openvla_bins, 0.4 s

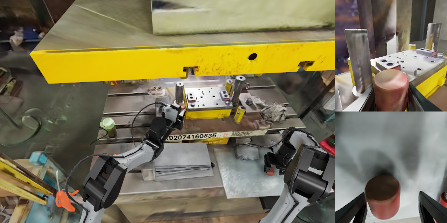R 507 287 865, -4 78 63, 97 18 -16, 64. L 64 -12 849, 55 -69 48, 83 41 -37, 36. Camera 870, -1 -67 -74

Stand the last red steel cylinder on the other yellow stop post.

128 131 132 125 127 127 167 128 128 129 128 128 128 0
